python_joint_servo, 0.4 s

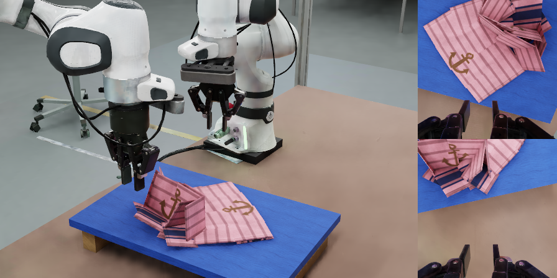R joints 35 -37 16 -152 10 116 -41, 215 -245 294, 0 -1 -100, 100 -9 0, 33. L joints -39 -14 -29 -132 -8 119 6, 177 84 291, -1 0 -100, -92 -38 1, 33. Camera 1003 -1040 892, -55 72 -42, 80 60 0
right.servo_j([0.610, -0.643, 0.273, -2.651, 0.182, 2.023, -0.722])
right.gripper.move(0.033)
left.servo_j([-0.688, -0.251, -0.502, -2.313, -0.142, 2.084, 0.105])
left.gripper.move(0.033)

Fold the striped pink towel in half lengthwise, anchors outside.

right.servo_j([0.621, -0.637, 0.276, -2.655, 0.192, 2.033, -0.741])
right.gripper.move(0.032)
left.servo_j([-0.692, -0.245, -0.516, -2.315, -0.132, 2.102, 0.095])
